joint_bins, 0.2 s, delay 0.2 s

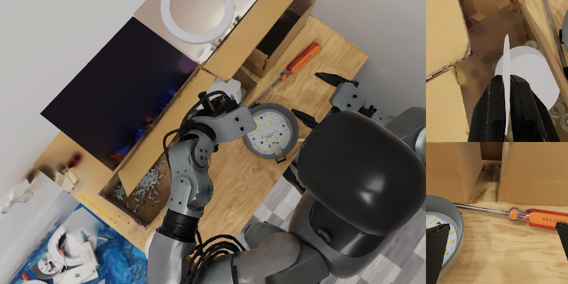R joints 47 -15 12 -45 5 0 6, 161 -142 65, 93 16 -34, 16 -99 -2, 82. L joints -60 59 -48 -29 -13 26 -43, 269 -4 112, 24 -73 -64, -80 23 -55, 4. Camera 133 164 1010, 11 -11 -99, -73 -69 0

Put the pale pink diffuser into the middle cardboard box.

128 128 128 128 128 128 128 255 129 126 127 132 128 124 128 0
